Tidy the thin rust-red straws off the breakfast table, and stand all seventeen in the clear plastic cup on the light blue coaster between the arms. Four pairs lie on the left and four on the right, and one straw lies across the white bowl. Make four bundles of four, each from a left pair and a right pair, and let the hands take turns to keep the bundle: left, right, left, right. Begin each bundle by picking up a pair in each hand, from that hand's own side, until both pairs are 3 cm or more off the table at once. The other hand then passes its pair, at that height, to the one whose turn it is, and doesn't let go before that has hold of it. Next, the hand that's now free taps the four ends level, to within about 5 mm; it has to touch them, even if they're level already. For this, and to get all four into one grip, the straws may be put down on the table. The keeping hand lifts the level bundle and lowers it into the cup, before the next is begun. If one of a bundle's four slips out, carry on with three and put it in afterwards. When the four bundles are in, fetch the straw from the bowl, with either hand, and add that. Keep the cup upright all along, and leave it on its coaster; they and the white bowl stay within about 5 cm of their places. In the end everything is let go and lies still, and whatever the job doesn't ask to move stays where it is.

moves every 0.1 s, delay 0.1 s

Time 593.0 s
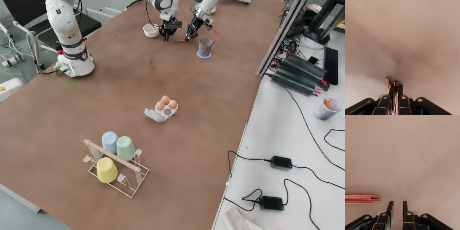C555 R502711558491600498407491463019e430571506 L539715566458590486533500405008e539582664

R504503500499505498500
R503503500499504498500
R503503500500503498500
R503503501500502498500
R502502500
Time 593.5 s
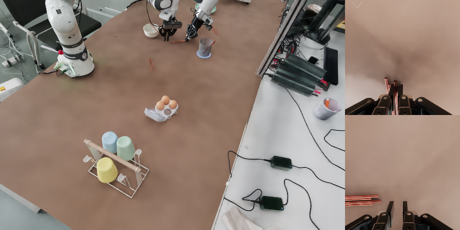C555 R503712558492600498406492467019e429571506 L539716566458590486533500405008e539582664

hold
hold
hold
hold
hold
R499500499499500500481 L501499501500500500531
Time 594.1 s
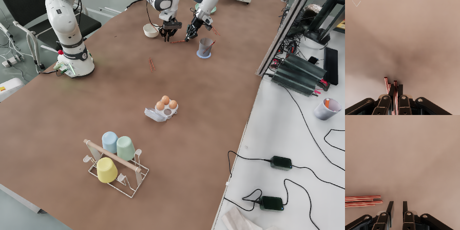C555 R503712558493600498406493468019e430571507 L539715566458590486532500405008e539582664

R499500499499500500481 L501499501500500500531
R499500499499500500482 L501498501500500500531
L500498502500500500518
R501500498 L498498503500500500505
R502501498 L495498504
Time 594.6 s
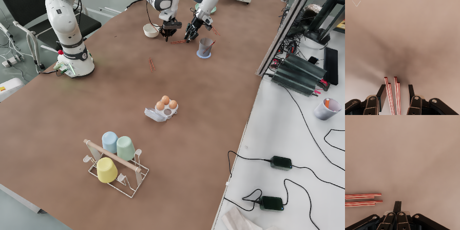C555 R503712558493600498405493468000e430571507 L539715566458590486532500405039e539582664

R505502498 L493498505
R507503498 L492498506
R510504499 L494499507
R512505500 L496499507
R512504501 L498498507
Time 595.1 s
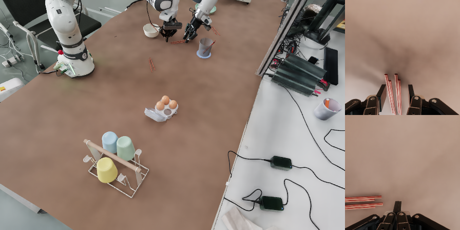C555 R504713557493600498405493469000e430572507 L537716566458589486532500405039e538582664

R511504502 L499498506
R510503502 L499499506
R508502502 L499500506
R507501501 L499501505
R506501501 L500501504
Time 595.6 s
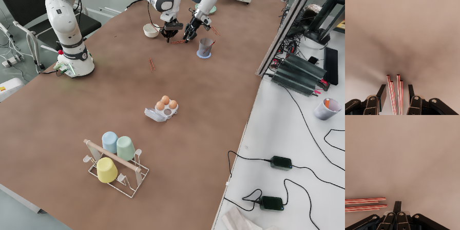C555 R506714558493600498405493469000e431573507 L537716566458590486532500405039e538582664

R505501500 L500501503
R504501500 L501500502
R503501500 L501500502
L501500502
L501500502
